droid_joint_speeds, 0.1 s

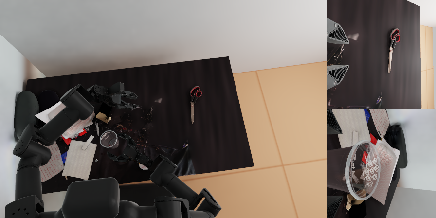R joints 5 -36 40 -116 -15 12 13, 346 55 91, 47 82 -34, 87 -50 0, 99. L joints -63 21 -61 -86 22 48 -53, 524 -82 214, 4 -71 -71, -100 -6 0, 39. Camera 117 -212 1386, 30 -1 -95, -3 -100 0

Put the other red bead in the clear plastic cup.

[0.29, -0.37, -0.21, -0.35, -0.15, -0.07, -0.04, 0.08, 0.00, 0.00, 0.00, 0.00, 0.00, 0.00, 0.00, 0.63]
